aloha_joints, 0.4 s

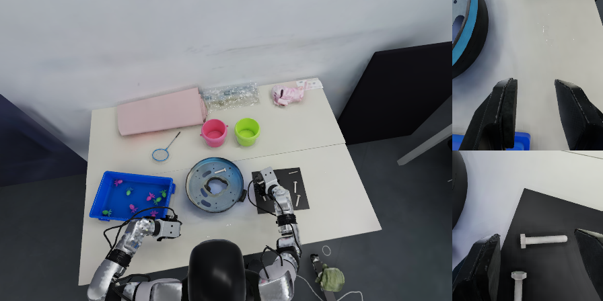R joints -40 -31 6 24 15 46 23, 382 -190 41, 64 26 -72, 37 -93 -1, 64. L joints -12 78 -17 -18 -19 1 -62, 198 149 109, 3 -61 -79, -98 15 -16, 31. Camera 40 -27 1061, 44 -2 -90, -7 -100 -2
[-0.205, 1.363, -0.292, -0.320, -0.325, 0.016, -1.088, 0.37, -0.699, -0.538, 0.107, 0.426, 0.254, 0.799, 0.403, 0.77]

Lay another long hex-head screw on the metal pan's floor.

[-0.205, 1.363, -0.292, -0.320, -0.325, 0.016, -1.088, 0.39, -0.700, -0.556, 0.106, 0.491, 0.248, 0.741, 0.432, 0.78]
